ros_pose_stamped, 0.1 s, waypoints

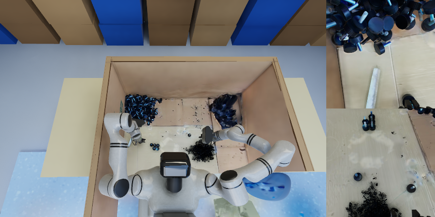R 257 -225 111, 5 34 -94, 99 -14 0, 31. L 265 201 28, 0 0 -100, -14 -99 0, 5. Camera 40 57 1237, 37 -2 -93, -1 -100 2
right_pose: {position: {x: 0.2570, y: -0.2248, z: 0.1107}, orientation: {x: -0.743, y: -0.646, z: -0.134, w: 0.114}}
right_gripper: {position: 0.0314}
left_pose: {position: {x: 0.2645, y: 0.2012, z: 0.0283}, orientation: {x: -0.997, y: 0.071, z: 0.001, w: 0.002}}
left_gripper: {position: 0.0046}

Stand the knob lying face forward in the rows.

right_pose: {position: {x: 0.2568, y: -0.2240, z: 0.1106}, orientation: {x: -0.743, y: -0.646, z: -0.134, w: 0.115}}
right_gripper: {position: 0.0315}
left_pose: {position: {x: 0.2629, y: 0.1974, z: 0.0488}, orientation: {x: -0.998, y: 0.069, z: 0.000, w: 0.002}}
left_gripper: {position: 0.0000}
